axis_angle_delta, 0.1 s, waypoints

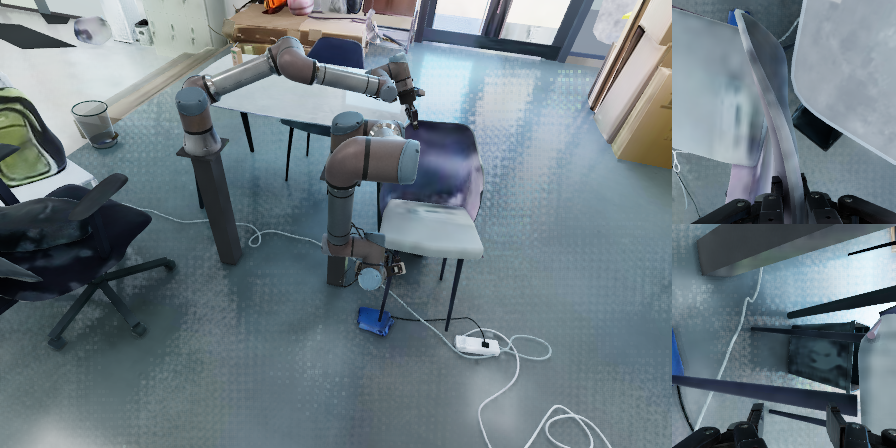R -207 -541 432, 73 -18 -65, 65 -12 76, 53. L 387 -562 760, -28 -44 -86, 87 26 -41, 14. Camera -1194 -504 1634, 70 13 -71, 22 -98 4

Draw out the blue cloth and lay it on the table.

right position: -4.9 0.8 -10.6; rotation: 0.16 0.92 0.37 2.6; gripper: 5.4
left position: -0.1 0.0 0.0; rotation: 0.46 -0.85 0.27 0.2; gripper: 0.0
